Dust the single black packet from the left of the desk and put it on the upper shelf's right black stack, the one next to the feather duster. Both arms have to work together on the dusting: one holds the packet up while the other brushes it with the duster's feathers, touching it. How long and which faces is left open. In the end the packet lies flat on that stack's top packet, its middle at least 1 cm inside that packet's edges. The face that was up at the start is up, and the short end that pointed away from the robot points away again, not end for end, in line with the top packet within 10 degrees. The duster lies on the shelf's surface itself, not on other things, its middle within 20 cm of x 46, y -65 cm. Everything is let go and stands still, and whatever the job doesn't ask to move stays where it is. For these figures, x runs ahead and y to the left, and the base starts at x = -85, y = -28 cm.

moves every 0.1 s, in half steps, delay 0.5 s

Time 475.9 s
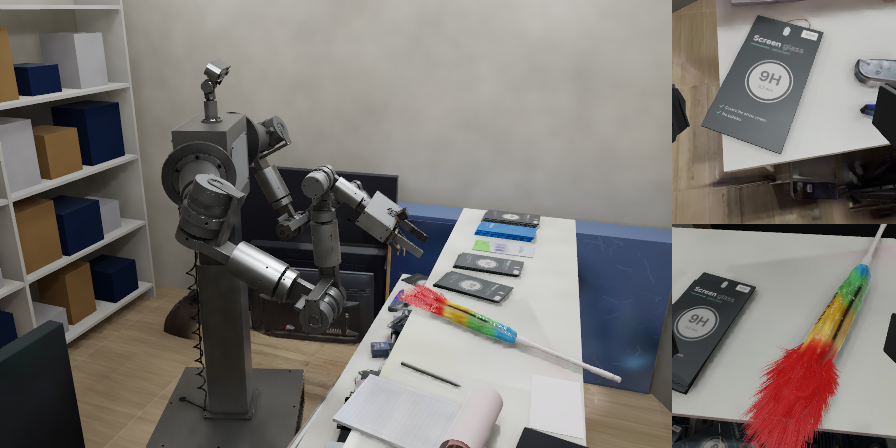C520 R554641598581554479475500403096e494677597 L565726801560572465450500414086e458715855 E500532

L559562480502520504488
L542546488502514504493
L526524493502508502500
L514512495
hold
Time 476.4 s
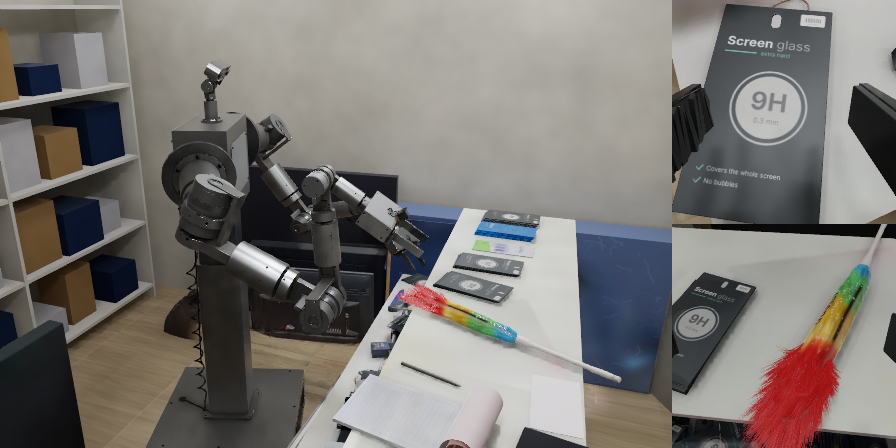C520 R554641598581554479475500403096e494677597 L582745795549575456432501426060e471709857 E500532

hold
hold
L500502500
L502504500
L504510498
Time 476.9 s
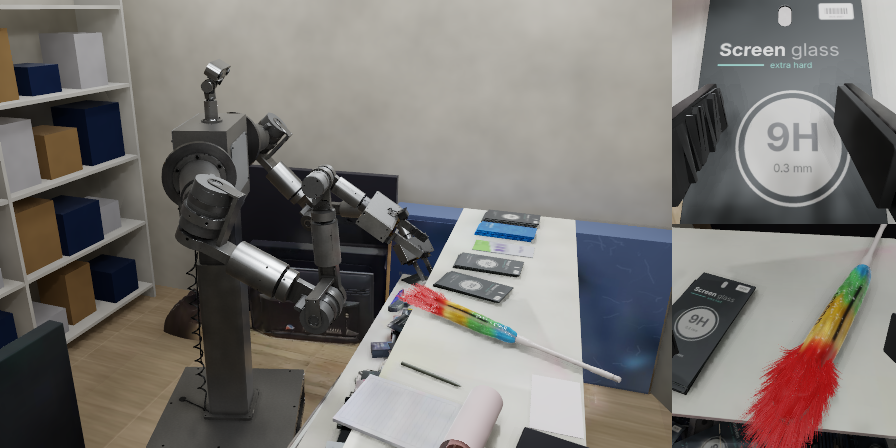C520 R554641598581554479475500403096e494677597 L590754793543577452426500433050e481702854 E500532

L506514498
L506514498
L506514498
L506510498
L504508498
L502504498
hold
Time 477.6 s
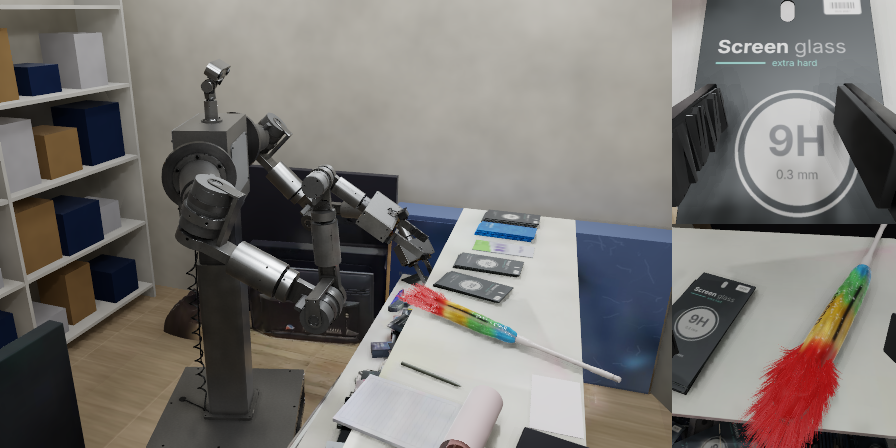C520 R554641598581554479475500403096e494677597 L591756792543577452426500433050e482702854 E500532

hold
hold
L498502502
hold
L496502502
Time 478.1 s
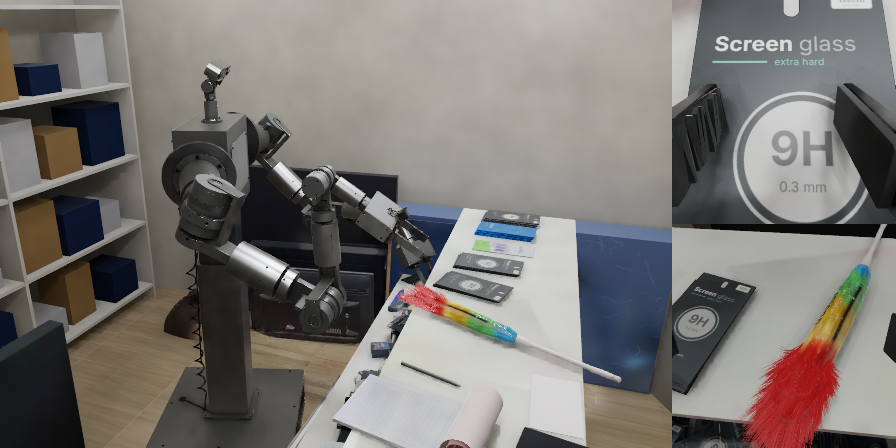C520 R554641598581554479475500403096e494677597 L592758792543577452426500433050e482701853 E500532

L494502502
L492502502
L492502502
L496502502
hold
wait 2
